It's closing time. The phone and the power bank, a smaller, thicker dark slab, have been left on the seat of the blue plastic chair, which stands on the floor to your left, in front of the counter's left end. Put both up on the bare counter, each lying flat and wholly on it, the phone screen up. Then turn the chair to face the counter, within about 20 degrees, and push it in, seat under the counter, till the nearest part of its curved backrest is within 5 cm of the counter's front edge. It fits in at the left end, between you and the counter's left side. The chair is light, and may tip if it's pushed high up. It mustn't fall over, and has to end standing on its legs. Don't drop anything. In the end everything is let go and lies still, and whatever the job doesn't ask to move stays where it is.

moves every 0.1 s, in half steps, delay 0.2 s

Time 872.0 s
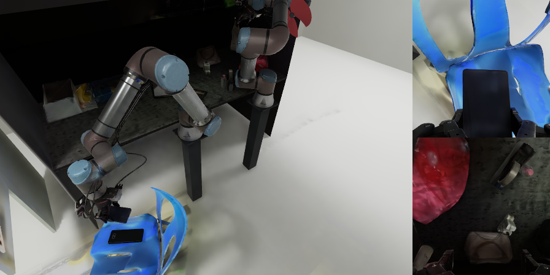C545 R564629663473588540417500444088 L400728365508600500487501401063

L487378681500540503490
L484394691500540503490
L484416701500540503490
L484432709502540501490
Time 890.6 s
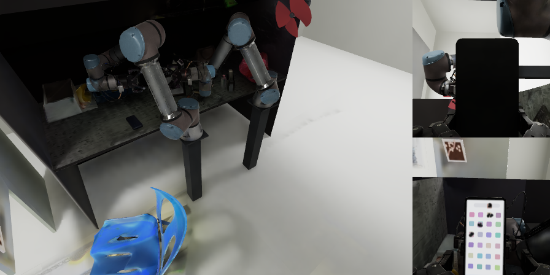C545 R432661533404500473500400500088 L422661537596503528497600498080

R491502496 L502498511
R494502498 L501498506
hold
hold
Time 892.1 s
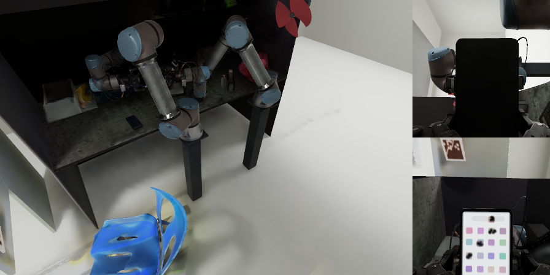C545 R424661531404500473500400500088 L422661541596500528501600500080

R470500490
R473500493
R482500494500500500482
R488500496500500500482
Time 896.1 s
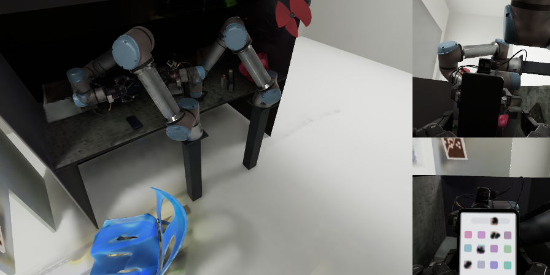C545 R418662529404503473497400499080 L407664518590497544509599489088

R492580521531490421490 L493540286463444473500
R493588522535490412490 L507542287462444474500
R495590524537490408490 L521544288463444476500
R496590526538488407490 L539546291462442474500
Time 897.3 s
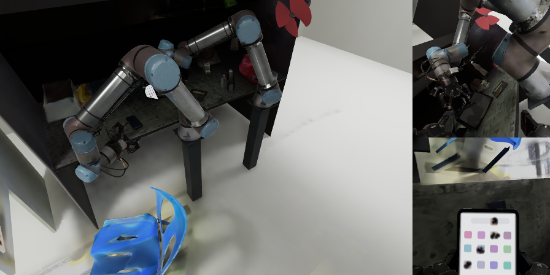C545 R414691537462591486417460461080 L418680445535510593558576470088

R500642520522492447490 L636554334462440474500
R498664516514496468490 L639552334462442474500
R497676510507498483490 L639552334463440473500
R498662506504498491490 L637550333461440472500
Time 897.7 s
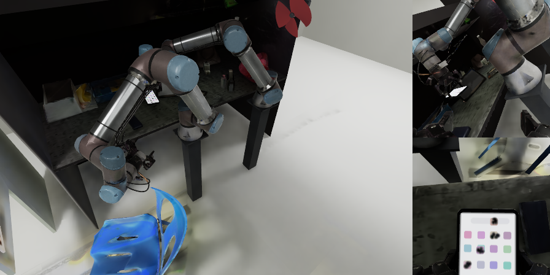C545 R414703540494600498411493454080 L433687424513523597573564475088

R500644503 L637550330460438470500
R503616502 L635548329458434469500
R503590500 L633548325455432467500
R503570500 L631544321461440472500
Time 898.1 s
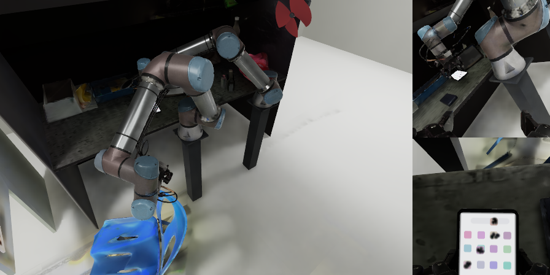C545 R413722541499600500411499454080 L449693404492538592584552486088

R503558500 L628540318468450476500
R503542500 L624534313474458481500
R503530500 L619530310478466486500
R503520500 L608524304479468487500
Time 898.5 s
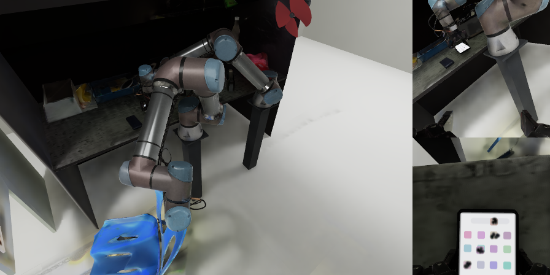C545 R414730541499600500412499453080 L465699383475554580591540501088

R503514500 L601520301481470486500
R503508500 L590518306479470485500
R500504500 L584520311479468485500
L556536363484476488500
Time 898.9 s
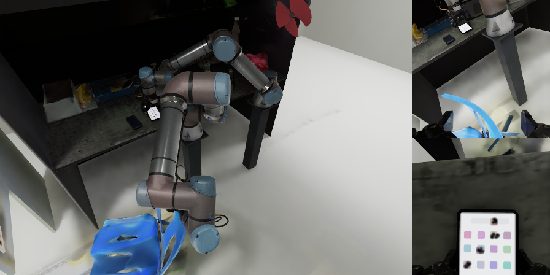C545 R414733541499600500412500453080 L478702360468563571593536510088

L531554414489482492500
L510556463494488495500
L495552494495494496500
R500496500500500500514 L491538506
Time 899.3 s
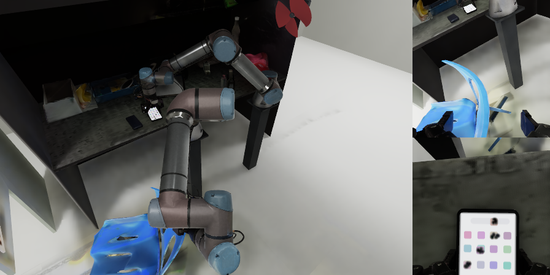C545 R414734541500600500412500453080 L485706342464569563593532518088

R500496500500500500508 L491526509
R500496500500500500508 L494510505
R500498500500500500508 L496502502
hold
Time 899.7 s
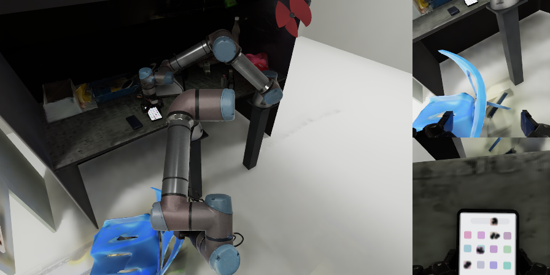C545 R414734541500600500412500453083 L485711342464570561593531520088

hold
hold
hold
hold
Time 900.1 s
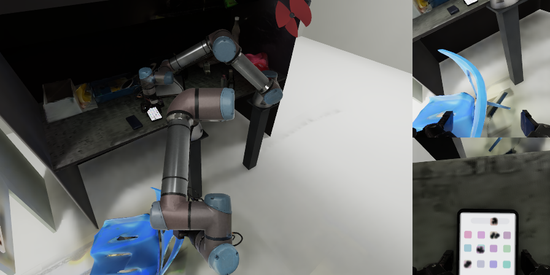C545 R414733541500600500412500453088 L485711342464571561593531519088

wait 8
R500480500 L492514511
R500460500 L486526522
R502416501 L473548540502500501494
R502376501 L463564554500500503494
R520338507 L462568559499500502488
R537314514 L464568560500500500488
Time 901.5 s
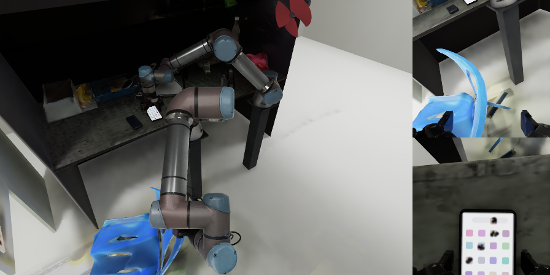C545 R414729541500600500412500453088 L483714344464570561593531519088

R561310522 L468558554500500500486
R579314531 L471550546500500500487
R584338531 L476542539500500500486
R584362531 L478534533500500500487
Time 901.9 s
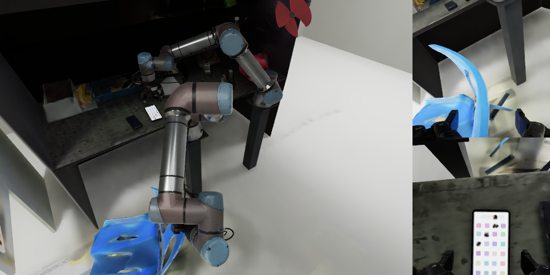C545 R418708542500600500412500453088 L479722351464570561593531519076

R570394526 L485524524500500500493
R556418521 L489514515500498500494
R537448514 L493508510500498500460
R523468509 L496502505500498500460
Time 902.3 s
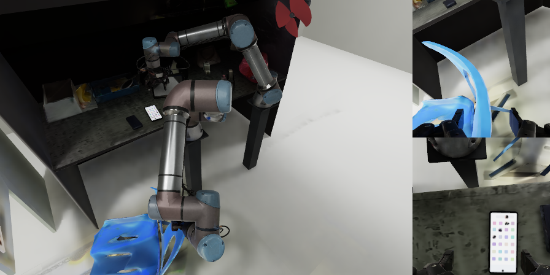C545 R427691545500600500412500453088 L477727355464570561593531519063

R512484507 L498500503500500500460
R506492505
R503496502 L499500504500500500475
L499502504502500501486
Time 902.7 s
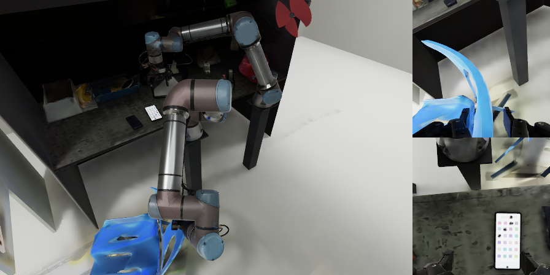C545 R431686547500600500412500453088 L476727355463571561593531520042

L500502503500500500488
L499502502500500500489
L500502500500500500490
L500502500500500500490
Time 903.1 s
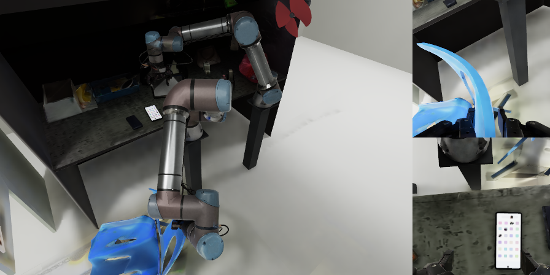C545 R431686547500600500412500453088 L476727356463570561593532520033

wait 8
L500492500500504507490
L500482500498508513490
L510478507497508515490
L520476510498508513490
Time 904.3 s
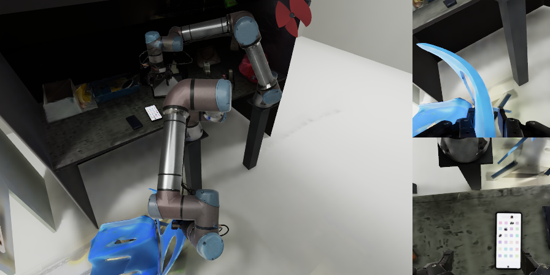C545 R431686547500600500412500453088 L476727356463570561593532519033

L537480520497506510490
L553482526498506506490
L574486537499506504490
L590492546500506503490
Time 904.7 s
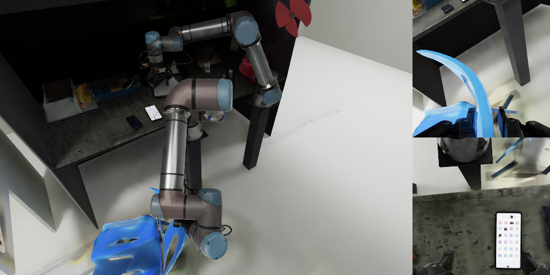C545 R431685547500600500412500453088 L478725357461569562591537516033

L607494554500508500490
L618494559500508500490
L627494560500508500490
L631494561500508500490
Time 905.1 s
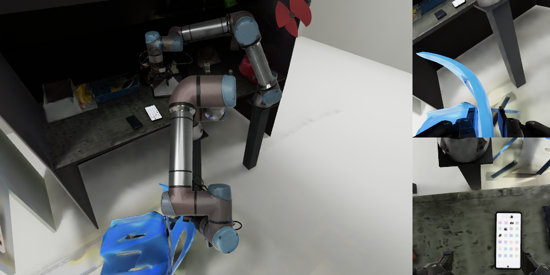C545 R431686547500600500412500453088 L488724362462568562591538513033

L632494560500510500490
L634494558500510500490
L635494556500512500490
L637494553500512500490
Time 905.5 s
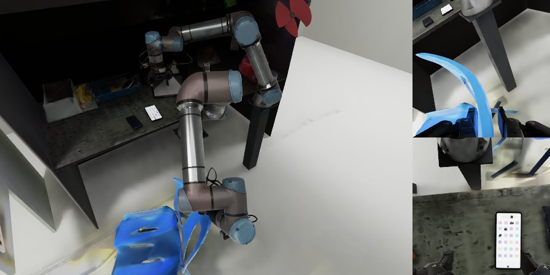C545 R431686547500600500412500453088 L503724369464568564592538510033

L638494549500514500490
L641494544500514500490
L642494532500516500490
L644498526499518502490
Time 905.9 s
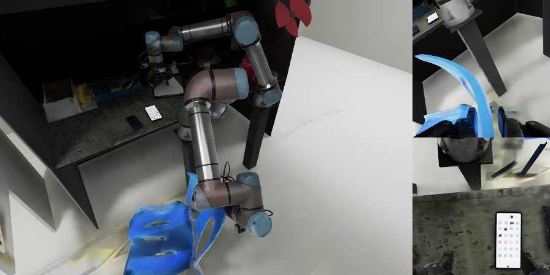C545 R431686547500600500412500453088 L520724375468568565592538505033

L645498512497520500490
L646498500494522501490
L639498476493526500490
L633498454492530501490
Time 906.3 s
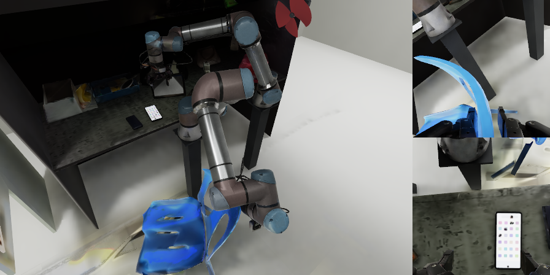C545 R431686547500600500412500453088 L537723378472569567592539499032

L608498423492534501490
L588498401492538501490
L552498382492540501490
L523498371492542501490
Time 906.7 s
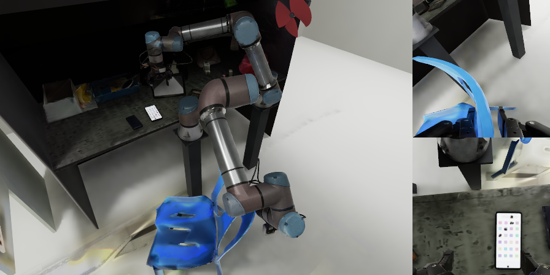C545 R431686547500600500412500453088 L552723373480571567591539486032

L491498367490542503490
L468498368492542504490
L447498372492540504490
L432498376492538504490
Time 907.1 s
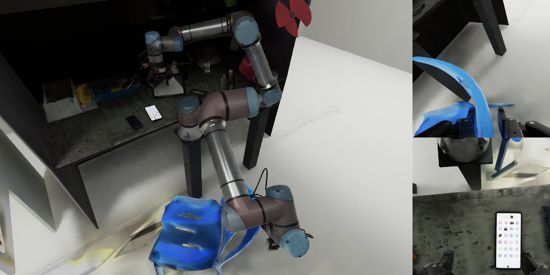C545 R431686547500600500412500453088 L556723359491573567587539470032

L419498384492536504490
L410498389492536504490
L400498397492536504490
L392498404492534504490
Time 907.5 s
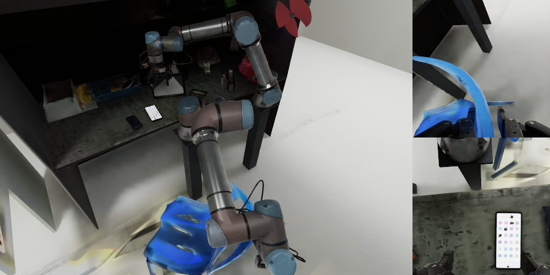C545 R431686547500600500412500453088 L549723344500575566581539455032

L386498412492534504490
L381498418494532505490
L377498425492532507490
L372498431492532507490
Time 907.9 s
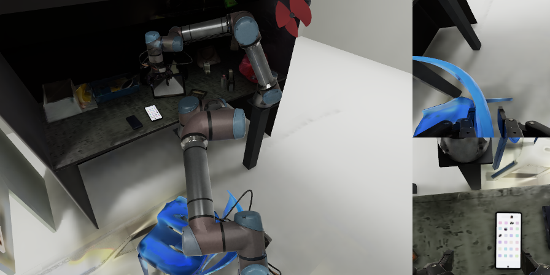C545 R431686547500600500412500453088 L536723332508578563573539443032

L369500439492532507490
L365500444492532507490
L363500450495530506490
L361500456495530506490
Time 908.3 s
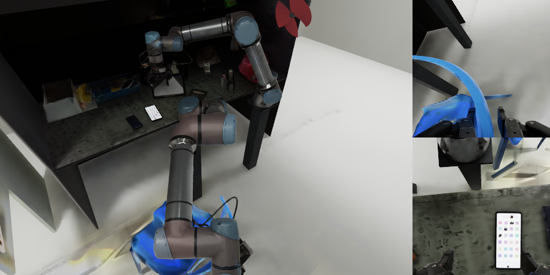C545 R431686547500600500412500453088 L522722324514580559564539433032

L360500462495530506490
L358500468494530508490
L356500477496530509490
L357498482496528509490
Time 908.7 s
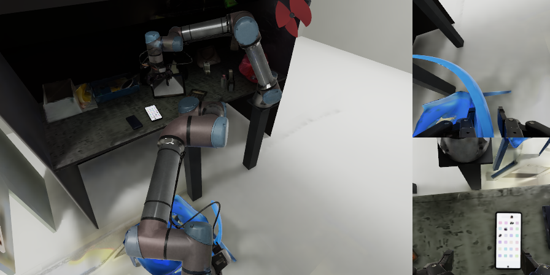C545 R431686547500600500412500453088 L505722318519581555554538425032

L358494488497528508490
L362496493497528508490
L371496497498526506490
L377496502498526503490
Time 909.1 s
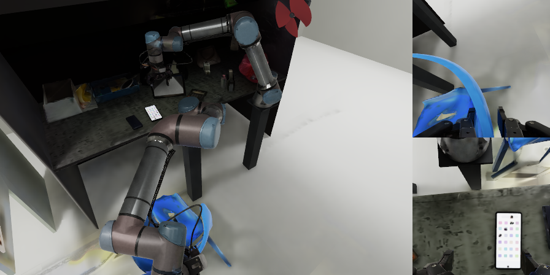C545 R431686547500600500412500453088 L488723315522583551543539418032

L388496505499524502490
L396496506499522502490
L410496508500520500490
L420496508500518500490
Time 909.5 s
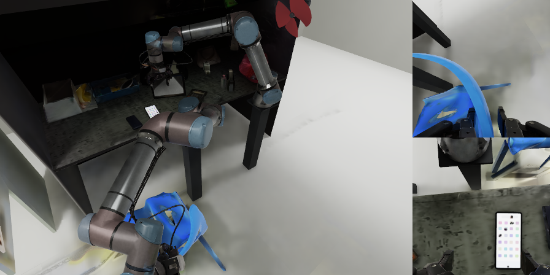C545 R431686547500600500412500453088 L473723315526584548533539414032

L431496509500516500490
L440496508500514500490
L452496507500512500490
L461496506500510500490
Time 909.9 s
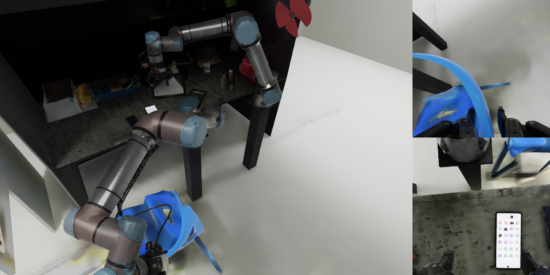C545 R431686547500600500412500453088 L463723316529584546527539412032

L474496506500506500490
L483496503
L490496503
L494496501
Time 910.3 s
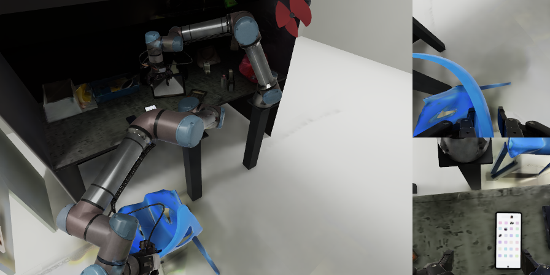C545 R431686547500600500412500453088 L459723317531584545523539411032

L497496500
L499496502
L499496502
L499496502
L476498499502496501490
L452502497502492501490
L426504500503488502490
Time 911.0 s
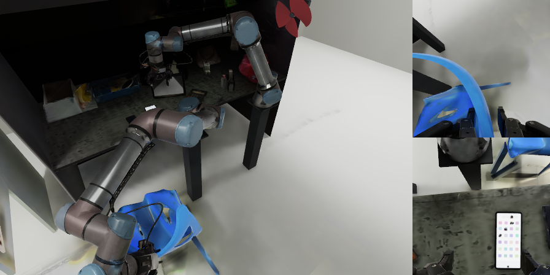C545 R431686547500600500412500453088 L458723317532584544523539411032

L409512503503486502490
L395516512504486501490
L389518520504484501490
L401516537504488501490
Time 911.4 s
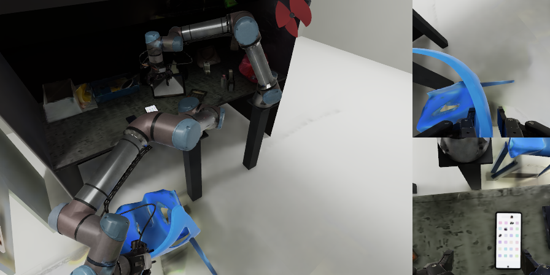C545 R431686547500600500412500453088 L450722317529584546526539412032

L415514552504492501490
L428512564503494500490
L437508573
L442504576
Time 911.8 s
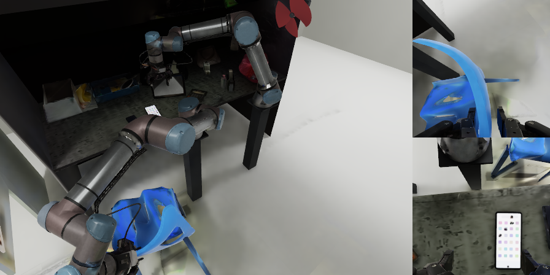C545 R431686547500600500412500453088 L438723320527583549530541414031

L443504577
L444504580
L445504581
L445504581
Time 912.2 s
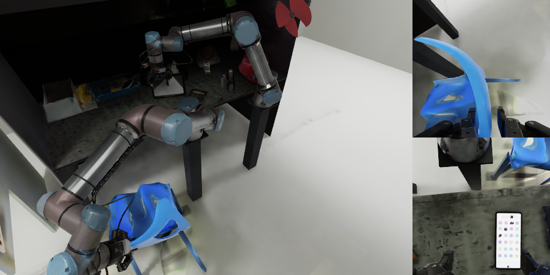C545 R431686547500600500412500453088 L431723329526583549531541414032

L445504581
L447504580
L447504580
L447504580
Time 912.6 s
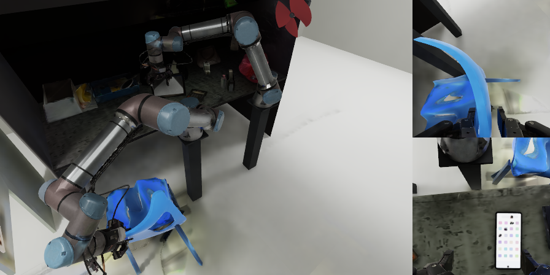C545 R431686547500600500412500453088 L425723339526583549531541414032

L445504581
L445504581
L445504581
L444504580
